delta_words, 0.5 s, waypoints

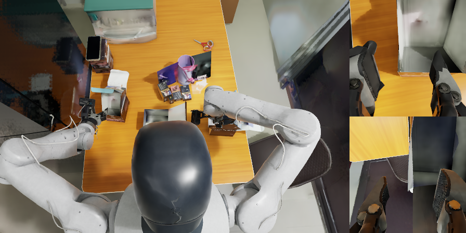R 209 1021 394, 26 97 2, 7 -4 100, 55. L -396 1080 485, 10 53 84, 99 -2 -11, 56. Camera 1242, -1 93 38, 100 1 0

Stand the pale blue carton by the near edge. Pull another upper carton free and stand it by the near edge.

R right 2 down 2 away 2 ccw 2 tipright 1 open 1 L left 8 down 2 away 8 tipaway 2 open 1
